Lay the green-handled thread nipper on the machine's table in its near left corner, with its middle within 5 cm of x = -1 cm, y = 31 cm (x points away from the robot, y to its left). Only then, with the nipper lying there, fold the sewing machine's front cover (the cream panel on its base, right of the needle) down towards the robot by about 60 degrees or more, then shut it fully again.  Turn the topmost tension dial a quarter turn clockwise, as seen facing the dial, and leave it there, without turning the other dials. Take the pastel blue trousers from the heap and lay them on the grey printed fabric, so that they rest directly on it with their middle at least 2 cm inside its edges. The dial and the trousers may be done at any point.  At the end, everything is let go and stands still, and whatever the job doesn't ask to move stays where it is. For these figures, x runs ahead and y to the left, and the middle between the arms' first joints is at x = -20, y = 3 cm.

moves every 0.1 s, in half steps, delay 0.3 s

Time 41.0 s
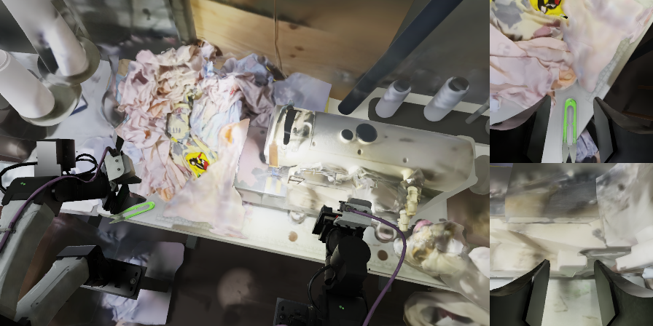C567 R551689306520529594598499479050 L434684318574560530541495409051

L531424598509456531505
L529432598509456531500
L533442596507456529505
L534448590503458530505
L535450585502462526500
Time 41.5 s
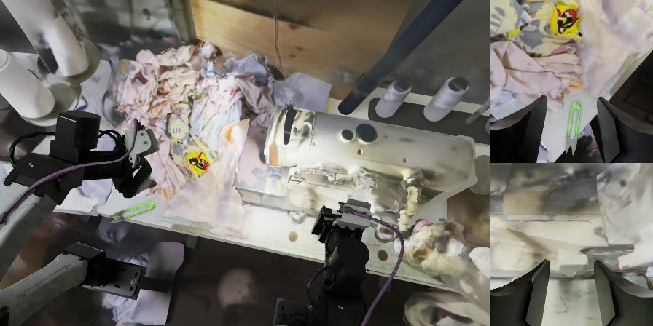C567 R551690306520528594598500479050 L444673326560573533548500412056

L541456584502466522505
L544460580501468520505
L550460579503470516500
L542464566506474513500
L532468557508476511505
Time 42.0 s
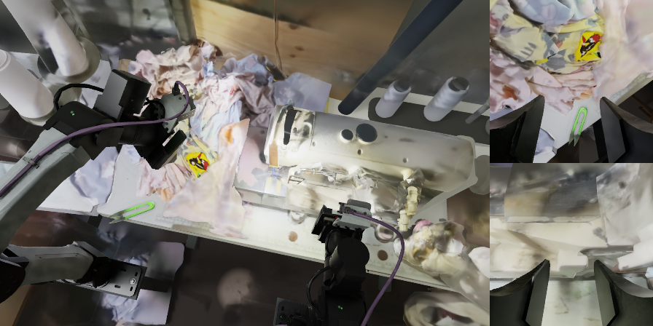C567 R551689306520528594598500479050 L453668339540585533559503419065

L527470550508480511505
L529470552508482509500
L529474548509482507500
L521478541509484507500
L518478535511486506500
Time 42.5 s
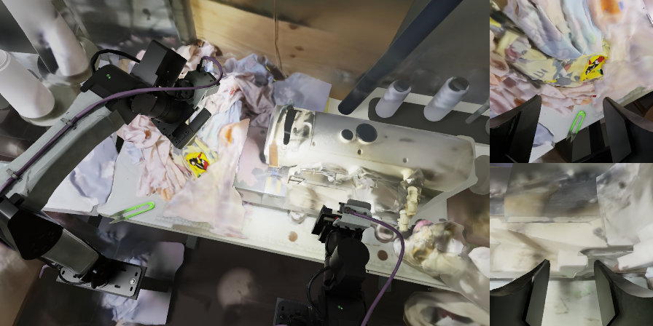C567 R551689306520528594598500479050 L462664348530590531565504424070

L518478535511488504500
L518480535513488504500
L518480535513488504500
L520482535513488504500
L518482533513490502500
